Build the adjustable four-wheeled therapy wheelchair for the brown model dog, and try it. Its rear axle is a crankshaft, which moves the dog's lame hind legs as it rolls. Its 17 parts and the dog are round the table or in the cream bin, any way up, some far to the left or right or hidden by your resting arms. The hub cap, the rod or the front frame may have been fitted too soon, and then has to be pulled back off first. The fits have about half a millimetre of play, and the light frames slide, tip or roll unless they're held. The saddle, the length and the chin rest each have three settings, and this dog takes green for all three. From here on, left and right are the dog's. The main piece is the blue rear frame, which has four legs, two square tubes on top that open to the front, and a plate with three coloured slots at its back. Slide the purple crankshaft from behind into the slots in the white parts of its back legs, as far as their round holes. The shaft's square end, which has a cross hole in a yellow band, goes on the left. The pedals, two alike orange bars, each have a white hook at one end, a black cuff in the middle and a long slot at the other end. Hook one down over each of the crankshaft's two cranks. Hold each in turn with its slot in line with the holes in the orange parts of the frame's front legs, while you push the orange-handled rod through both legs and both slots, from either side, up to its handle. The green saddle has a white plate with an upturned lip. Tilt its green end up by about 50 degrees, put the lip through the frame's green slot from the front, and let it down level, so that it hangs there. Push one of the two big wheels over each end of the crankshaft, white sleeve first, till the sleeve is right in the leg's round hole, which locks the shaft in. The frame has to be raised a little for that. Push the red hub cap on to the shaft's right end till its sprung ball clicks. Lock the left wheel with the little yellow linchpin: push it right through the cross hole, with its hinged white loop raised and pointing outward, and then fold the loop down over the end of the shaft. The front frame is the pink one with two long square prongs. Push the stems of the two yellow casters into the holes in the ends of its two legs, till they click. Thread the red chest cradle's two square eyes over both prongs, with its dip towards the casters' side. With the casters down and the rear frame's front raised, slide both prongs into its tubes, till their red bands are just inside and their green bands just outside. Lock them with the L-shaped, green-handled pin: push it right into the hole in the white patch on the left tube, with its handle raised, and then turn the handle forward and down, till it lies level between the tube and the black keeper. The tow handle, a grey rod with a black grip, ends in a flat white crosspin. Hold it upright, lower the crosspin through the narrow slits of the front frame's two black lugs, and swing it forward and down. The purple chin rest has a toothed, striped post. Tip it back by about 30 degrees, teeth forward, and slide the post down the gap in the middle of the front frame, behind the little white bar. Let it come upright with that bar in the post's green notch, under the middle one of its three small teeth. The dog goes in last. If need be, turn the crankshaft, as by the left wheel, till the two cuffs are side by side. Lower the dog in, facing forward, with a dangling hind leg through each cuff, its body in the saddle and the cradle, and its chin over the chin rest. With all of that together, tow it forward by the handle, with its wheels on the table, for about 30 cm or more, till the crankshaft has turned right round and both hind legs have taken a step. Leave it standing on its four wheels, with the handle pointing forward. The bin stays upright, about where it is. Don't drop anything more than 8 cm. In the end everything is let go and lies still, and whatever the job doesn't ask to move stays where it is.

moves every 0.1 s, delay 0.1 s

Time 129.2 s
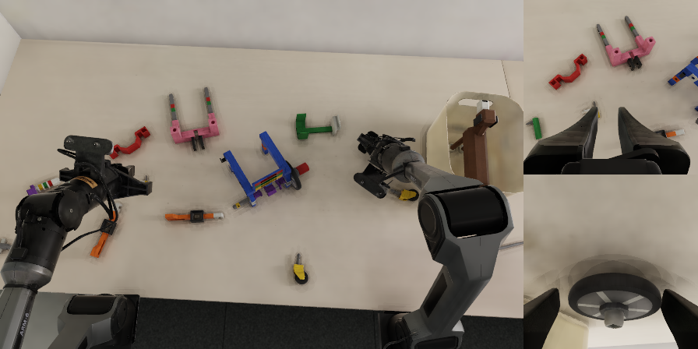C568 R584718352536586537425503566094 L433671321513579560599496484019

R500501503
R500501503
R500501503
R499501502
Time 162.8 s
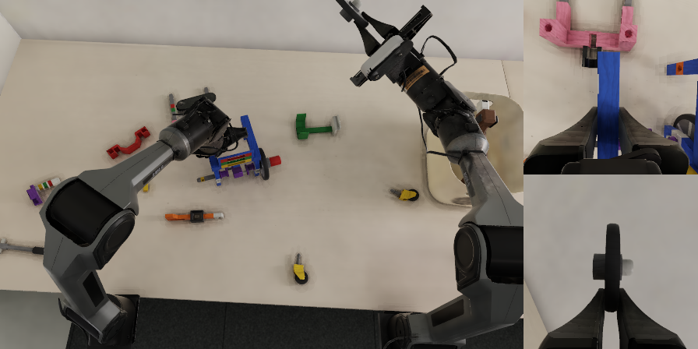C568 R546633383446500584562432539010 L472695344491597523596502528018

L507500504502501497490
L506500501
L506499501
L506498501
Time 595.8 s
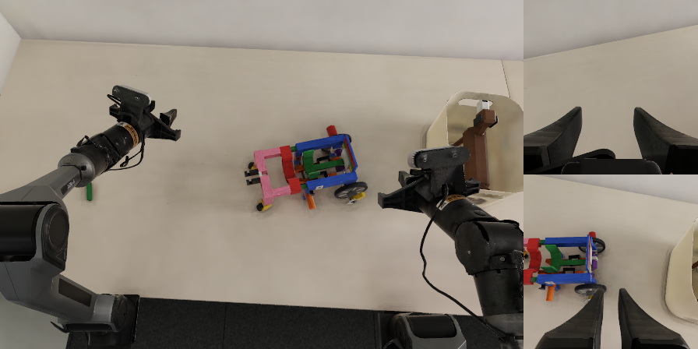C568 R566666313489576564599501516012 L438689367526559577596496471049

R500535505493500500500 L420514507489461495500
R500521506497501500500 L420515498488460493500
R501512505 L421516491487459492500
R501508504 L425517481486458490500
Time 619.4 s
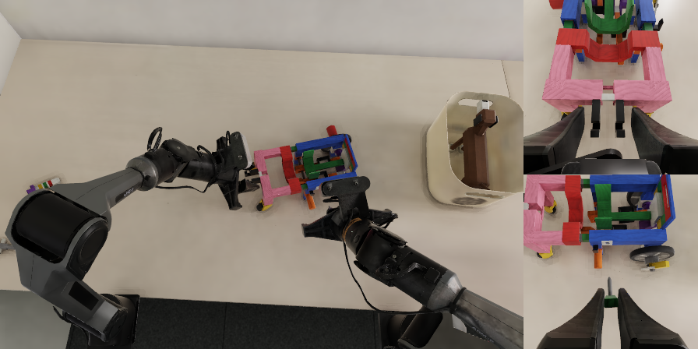C568 R538686303491587549599501517011 L494699329565575513523497403044

L500499500500500500460
L500500500500500500460
L500500500500500500470
L500500500500501500472
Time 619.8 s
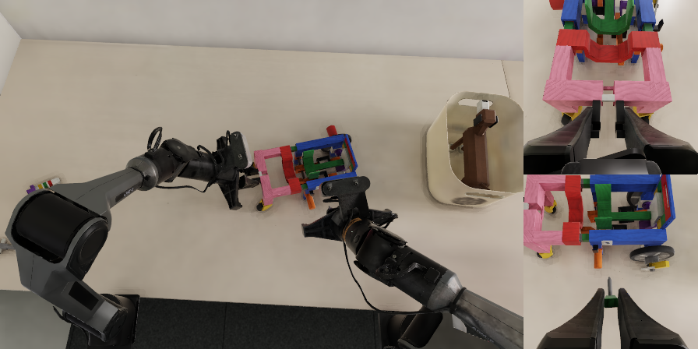C568 R538686303491587549599501517011 L494699329565575513523497403028

L500500500500500500472
L500500500500500500472
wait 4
R499505504
R498510507
R496518513501500501490
R495522518502500503490
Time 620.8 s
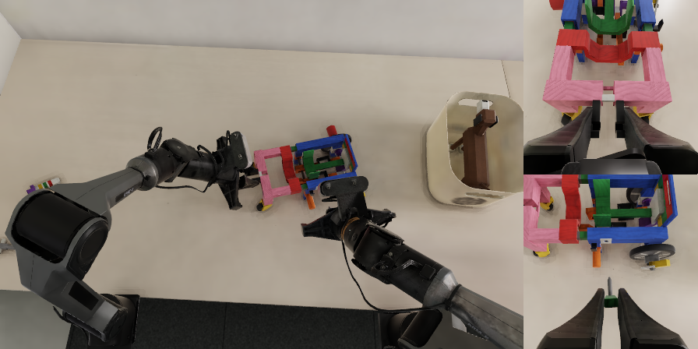C568 R538690304493588547599499516011 L494699329565575513523497403028

R493516522502500503490
R492508524502499503490
R493501521502499502490
R492496519503498502490
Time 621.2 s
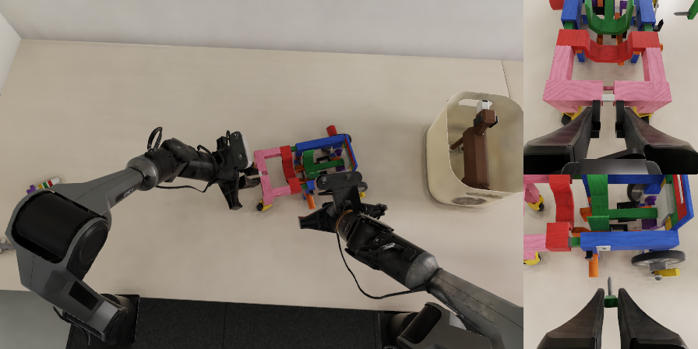C568 R537696310493588547599500515011 L494699329565575513523497403028

R493495513502499503490
R494495508502499503490
R494495506502499503490
R494494505502499503490
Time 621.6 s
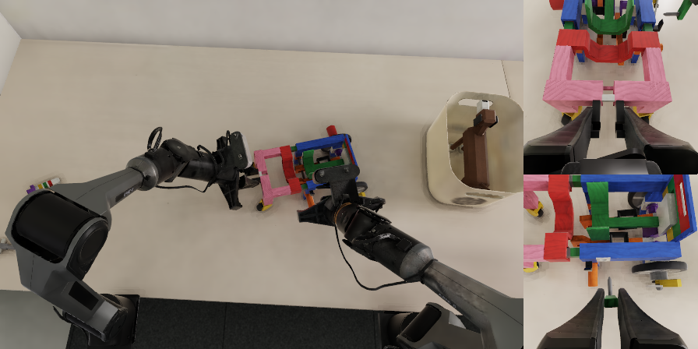C568 R537696312492588547599500516011 L494699329565575513523497403028

R495494505502499502490
R495494505502500502490
R495496504
R497498502
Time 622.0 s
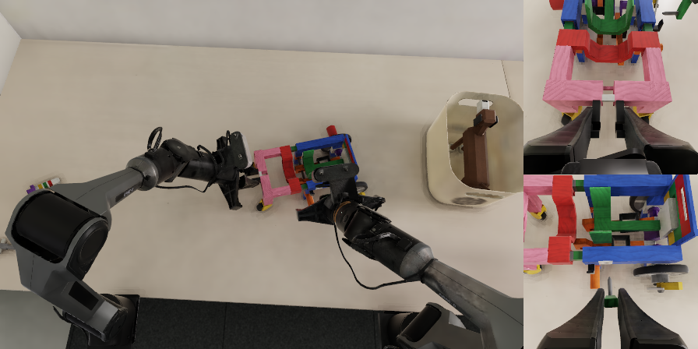C568 R536695313491587548599501517011 L494699329565575513523497403028

R499499501
hold
hold
hold
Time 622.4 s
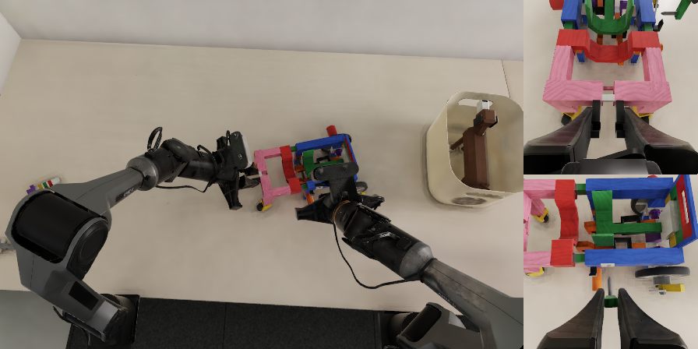C568 R536695313491587548599501516011 L494699329565575513523497403028

R499499502
R498499504501501500490
R497499506
R497499506502501500490
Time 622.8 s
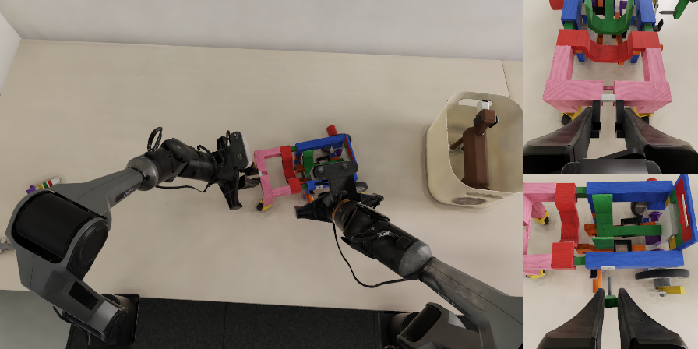C568 R535694314491587549599501515011 L494699329565575513523497403028

R498500504
hold
hold
hold
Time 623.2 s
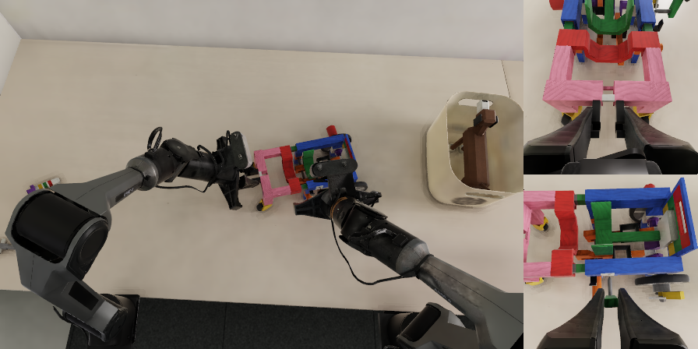C568 R535694316491586551599501515011 L494699329565575513523497403028

hold
R499501498
R499501498499500500490
hold
hold
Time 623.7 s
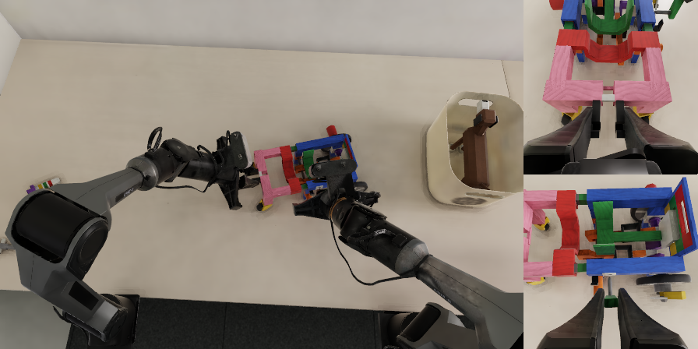C568 R535694315491586550599501515011 L494699329565575513523497403028

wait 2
R499500500498501499490
R499500501
R500500503498501498490
R501501503498501498490
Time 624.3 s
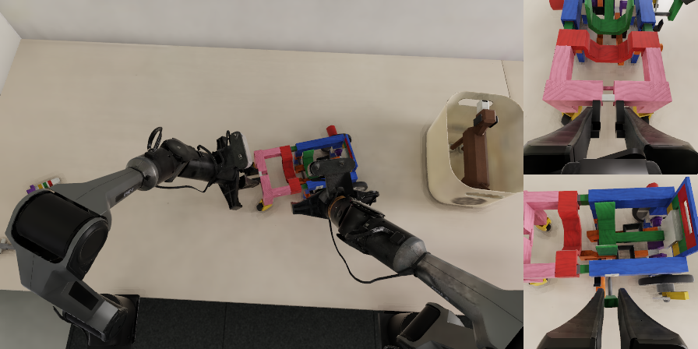C568 R533694316491587549599502514011 L494699329565575513523497403028

R502501504
R502500504
R502499506
R501499507
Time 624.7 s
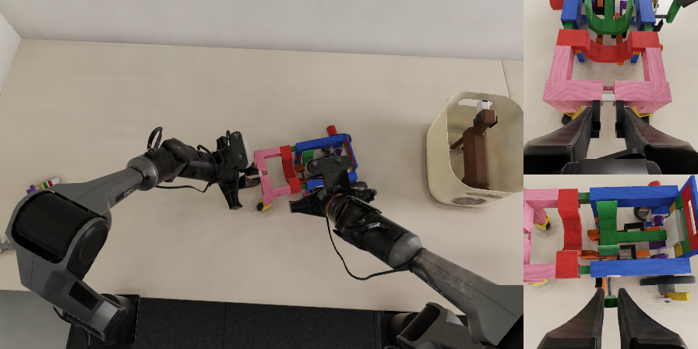C568 R533695316492588548599501515011 L494699329565575513523497403028

R501499508
R501498509
R501498509 L501500498
R500497510 L501500497
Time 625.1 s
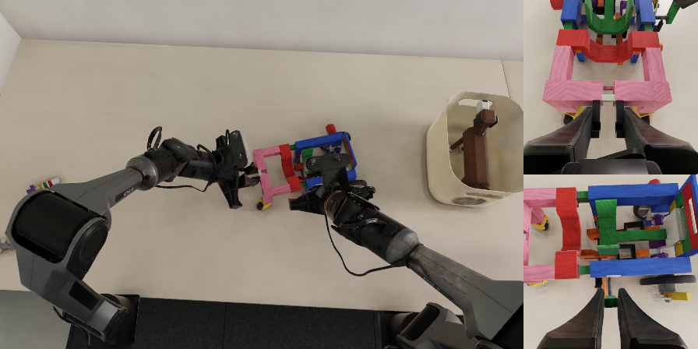C568 R533695317493588547599501514011 L493699330564575514524497403028

R500497511 L501500497
R500497511 L501500497
R500496511 L502500496
R500500500500500500490 L502500495
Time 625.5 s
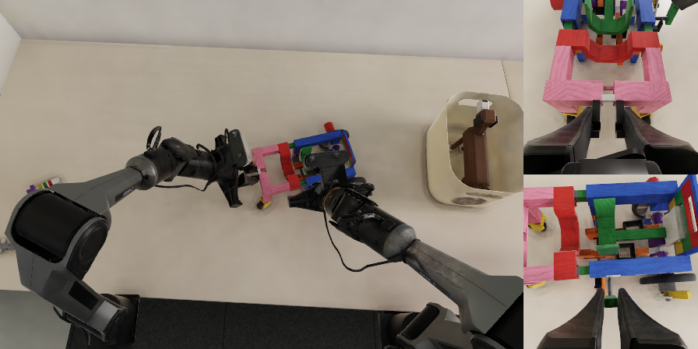C568 R533695319493588546599500514011 L493699330564575515525497403028

R500500500 L502500495
L502500495
L502500495
R501499499 L502500496
R501500497 L502500496
R502499495 L502500496
R503499493 L502500496
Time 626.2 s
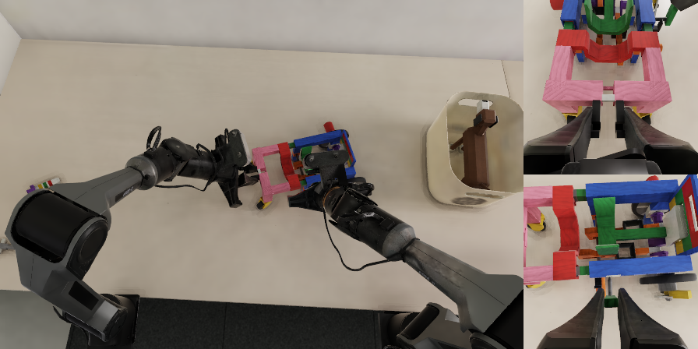C568 R533696318493589546599500514011 L493698330564575514525497403028

R504496493502499500490 L501500498
R505495493503499501490
R506494494504499501490
R505494495504499501490 L498501502
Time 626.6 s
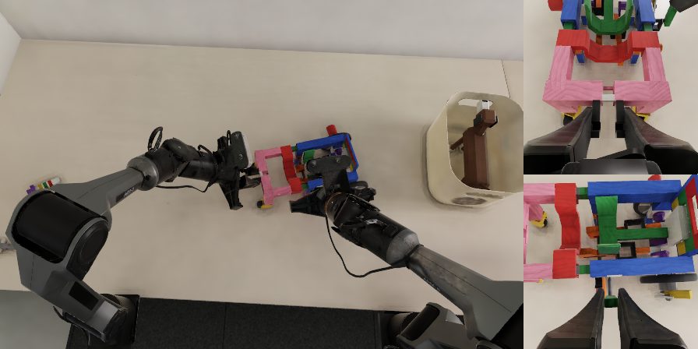C568 R534696315493588546599500514011 L494698328565575512522497402028

R503494498504498501490 L497501503
R501495500503498501490 L497501504
R500497502 L497501504
R500498503 L497500504
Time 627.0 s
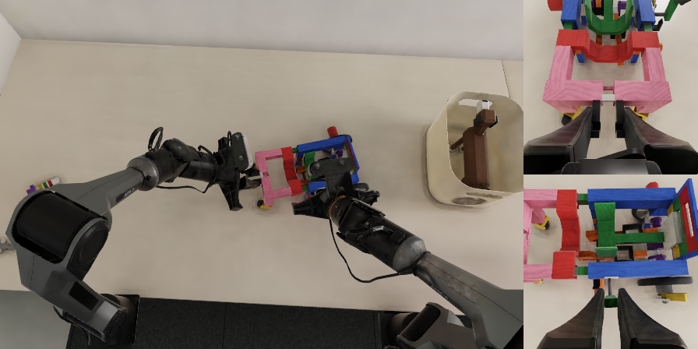C568 R534694315492587549599501515011 L494698328565575512521497402028

R500498503 L498500504
R499498504 L498500504
R499498504 L498500504
R499498503 L498500504
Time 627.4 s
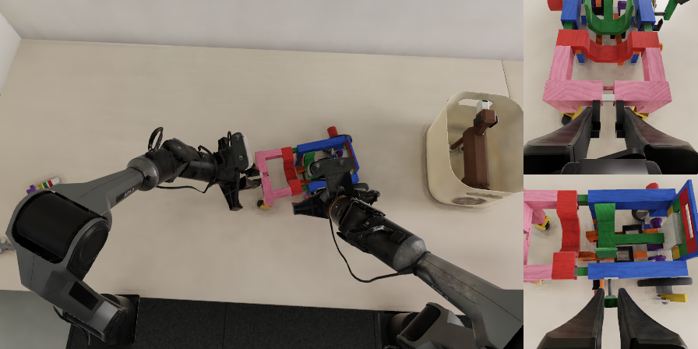C568 R534694316492587549599500516011 L494699328565575512521497402028

R500499503 L498500503
R500498503 L499500503
R500498503 L499500502
R499499502 L499500502
R499499502 L499500502
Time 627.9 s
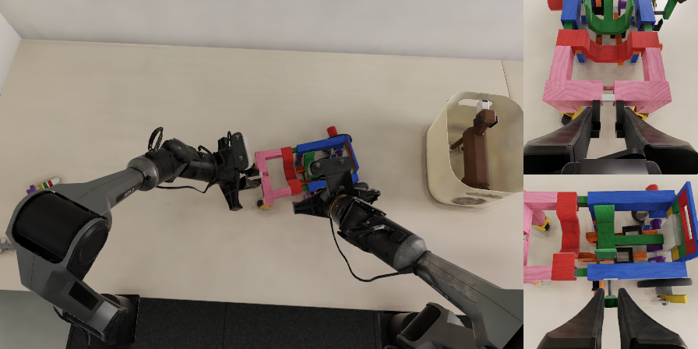C568 R535694316492587549599501516011 L494699328565575512521497402028

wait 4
R499499502
R499499503
R498499505501501501490
R498499505
R498499506
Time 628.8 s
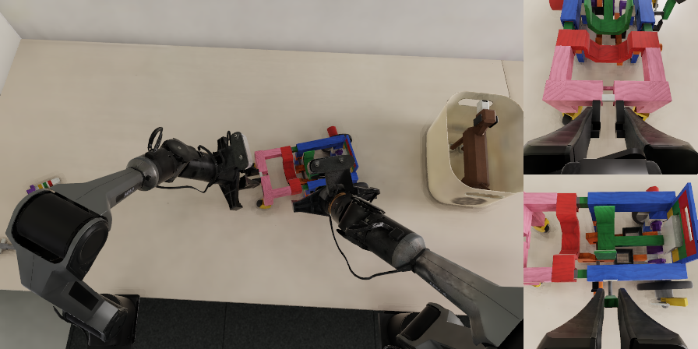C568 R534694317492587549599501516011 L494699328565575513522497403028

R499498506502501501490
R498498506
R498498506
R498498506502501502490
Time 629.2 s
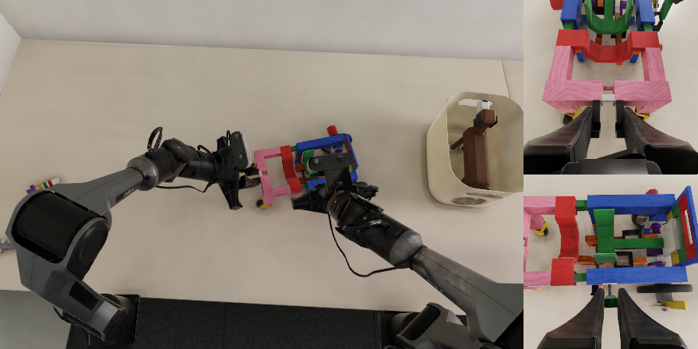C568 R534694319492586550599500515011 L494699329565575513523497403028

R498498507
R498498505
R499498503
R499498501
